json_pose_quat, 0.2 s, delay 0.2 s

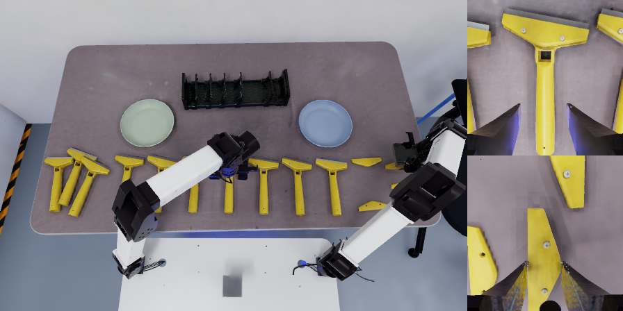R 332 -588 36, -2 1 -100, 100 -2 -2, 30. L 268 9 97, 6 0 -100, -1 -100 0, 41. Camera 11 -6 964, 35 0 -94, 1 -100 0
{"right": {"position": [0.332, -0.588, 0.036], "rotation": [0.010, -0.714, -0.700, 0.003], "gripper": 0.030}, "left": {"position": [0.268, 0.009, 0.097], "rotation": [0.000, 1.000, -0.006, 0.028], "gripper": 0.041}}

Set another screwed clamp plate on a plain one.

{"right": {"position": [0.309, -0.608, 0.044], "rotation": [0.000, -0.746, -0.666, 0.000], "gripper": 0.023}, "left": {"gripper": 0.042}}
